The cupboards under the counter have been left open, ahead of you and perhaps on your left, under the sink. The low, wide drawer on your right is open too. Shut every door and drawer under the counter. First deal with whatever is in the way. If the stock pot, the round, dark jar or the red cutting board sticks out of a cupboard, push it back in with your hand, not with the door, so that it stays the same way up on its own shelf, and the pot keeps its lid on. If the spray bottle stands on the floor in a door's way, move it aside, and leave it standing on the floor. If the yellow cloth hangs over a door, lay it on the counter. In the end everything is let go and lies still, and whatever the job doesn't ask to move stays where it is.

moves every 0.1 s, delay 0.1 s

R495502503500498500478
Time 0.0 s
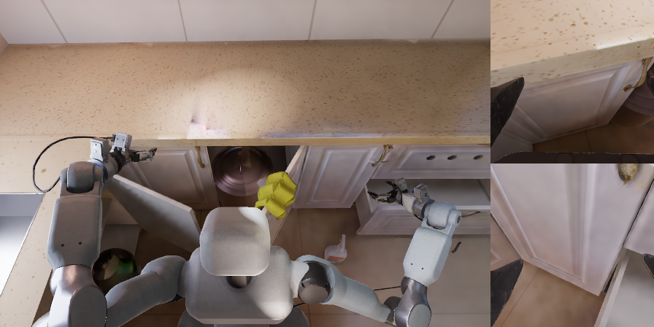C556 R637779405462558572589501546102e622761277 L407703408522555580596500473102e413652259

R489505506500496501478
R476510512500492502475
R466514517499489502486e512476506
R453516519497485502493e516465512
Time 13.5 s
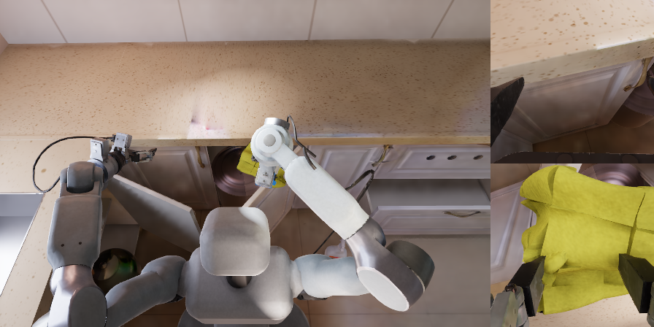C556 R515694384503589545404490526059e573645284 L407703408522555580596500473102e413652259

R501449516515501497490
R502450517514501497490
R502462513510500499490
R500474508506500500490
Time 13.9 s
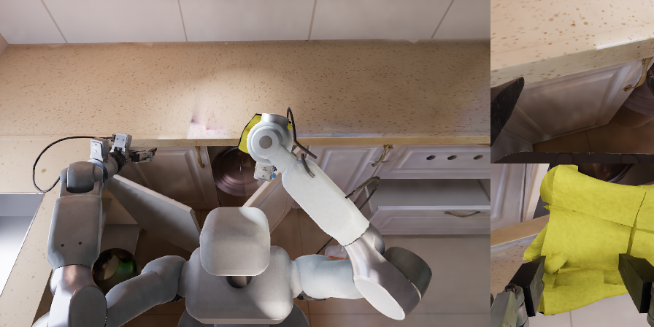C556 R517676391507579561404489525059e570644281 L407703408522555580596500473102e413652259

R499485504503500500490
R499492502
R499496500
R499497500
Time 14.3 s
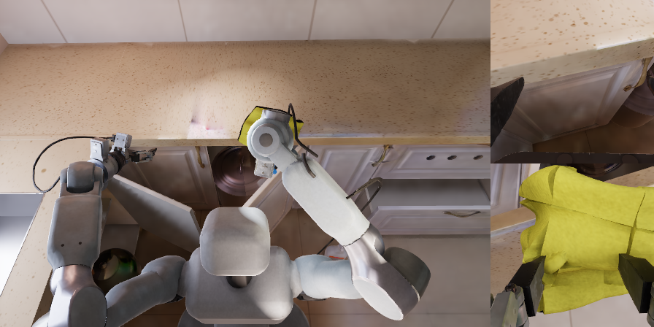C556 R517671392507576564404489525059e569644280 L407703408522555580596500473102e413652259

R499497500
R499497500
R499497500
R499498500
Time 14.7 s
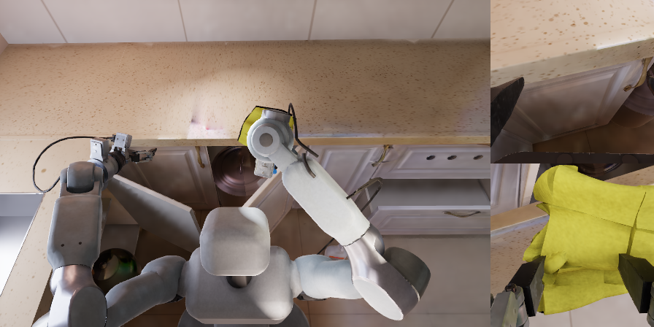C556 R517671392507576564404488525059e569644280 L407703408522555580596500473102e413652259

hold
hold
hold
hold
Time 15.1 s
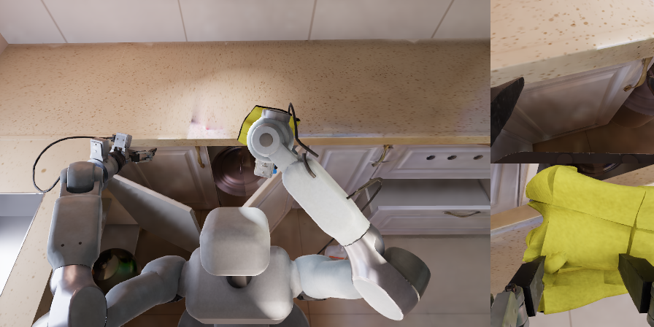C556 R517671392507576565404488524059e569644280 L407703408522555580596500473102e413652259

hold
hold
hold
hold
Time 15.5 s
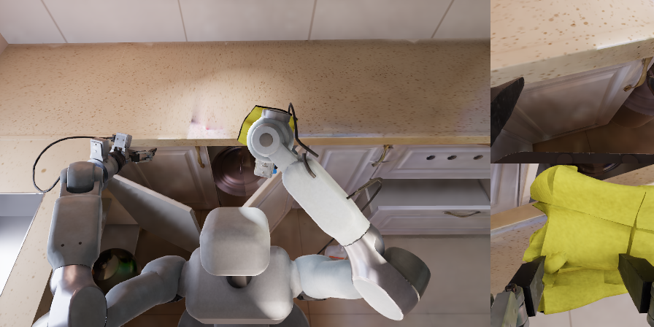C556 R517671392507576565404488524059e569644280 L407703408522555580596500473102e413652259

hold
hold
hold
hold
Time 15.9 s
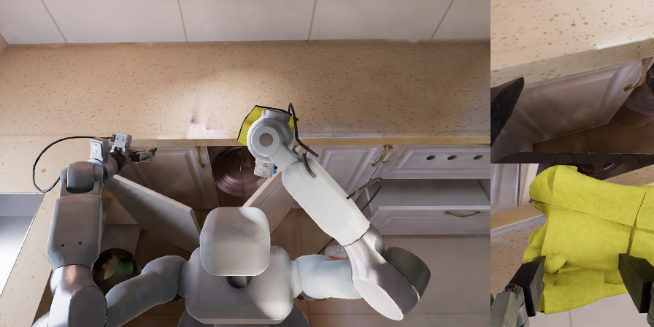C556 R517671392507576565404488524059e569644280 L407703408522555580596500473102e413652259

hold
hold
R501497507502500499490
R502495515503500498490
R501491530505499498490
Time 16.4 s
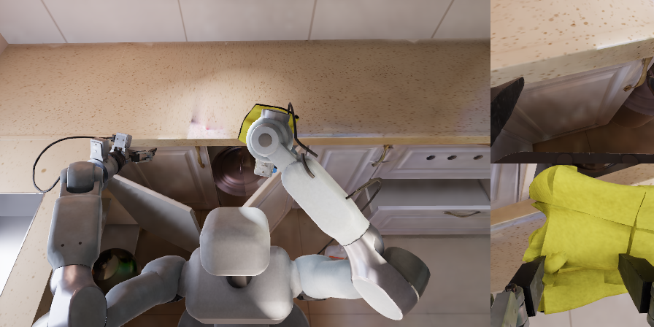C556 R517669394508574566404489524059e569644282 L407703408522555580596500473102e413652259

R502487544507498497490
R503489556507498497490
R502493563507498499490e504497547
R501501566504498500490e506500556
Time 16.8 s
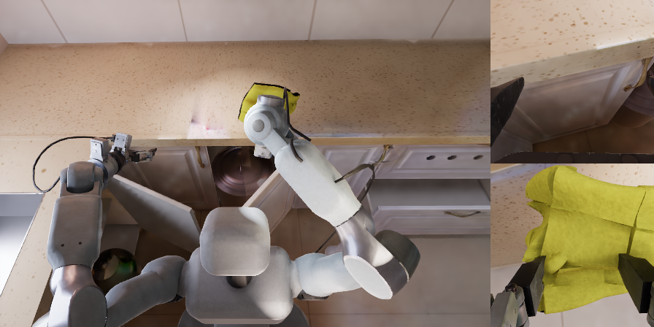C556 R517664413510566575402491520059e566642291 L407703408522555580596500473102e413652259

R496508566501498501490
R491515559499498501490
R488519552e496508555
R485523542497498501490e499511552
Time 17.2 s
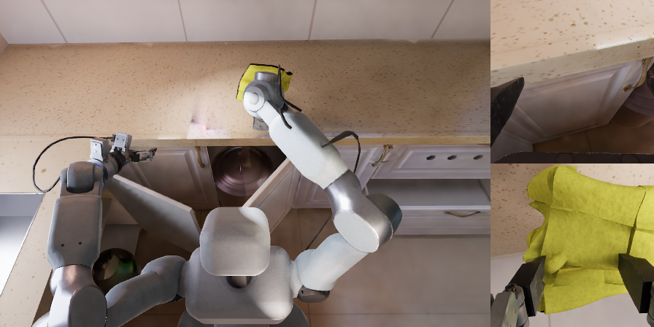C556 R515665436507564577402491517059e564642309 L407703408522555580596500473102e413652259

R477528534495497502490
R476528525495497502490
R476529519495497502490e495511534
R478529512495498501490e498513532
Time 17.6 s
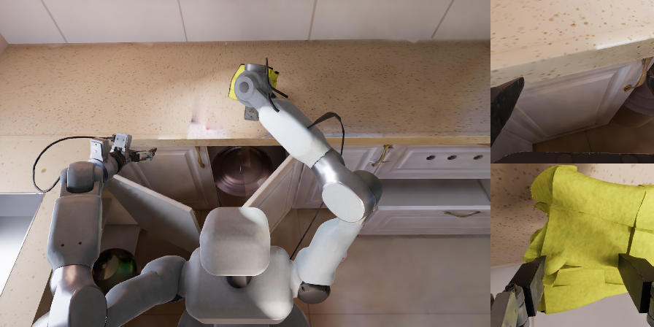C556 R506676451505568573402491515059e560646328 L407703408522555580596500473102e413652259

R475531508494498502490
R475530504494497501490
R478528502495498501490
R482526501495498501490e499510520
